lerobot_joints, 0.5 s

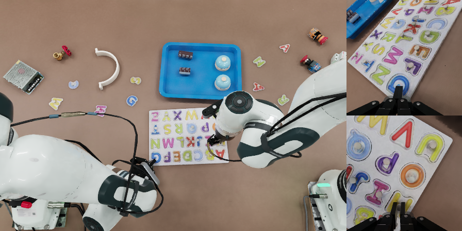R joints 59 14 5 -149 -5 163 36, 177 -128 25, 1 0 -100, 55 -84 1, 9. L joints -105 18 10 -154 107 139 -139, 90 132 22, 62 -36 -70, -74 -57 -36, 0. Camera -110 23 1043, 35 3 -93, 1 -100 -3
{"right_j1.pos": 58.6, "right_j2.pos": 14.3, "right_j3.pos": 5.4, "right_j4.pos": -148.7, "right_j5.pos": -5.0, "right_j6.pos": 163.1, "right_j7.pos": 36.2, "right_grip.pos": 10, "left_j1.pos": -105.0, "left_j2.pos": 17.5, "left_j3.pos": 9.6, "left_j4.pos": -154.1, "left_j5.pos": 107.0, "left_j6.pos": 138.7, "left_j7.pos": -139.0, "left_grip.pos": 0}

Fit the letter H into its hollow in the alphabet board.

{"right_j1.pos": 58.9, "right_j2.pos": 14.9, "right_j3.pos": 5.2, "right_j4.pos": -148.3, "right_j5.pos": -5.1, "right_j6.pos": 163.2, "right_j7.pos": 36.4, "right_grip.pos": 0, "left_j1.pos": -104.9, "left_j2.pos": 20.0, "left_j3.pos": 9.3, "left_j4.pos": -153.2, "left_j5.pos": 107.1, "left_j6.pos": 139.2, "left_j7.pos": -139.8, "left_grip.pos": 0}
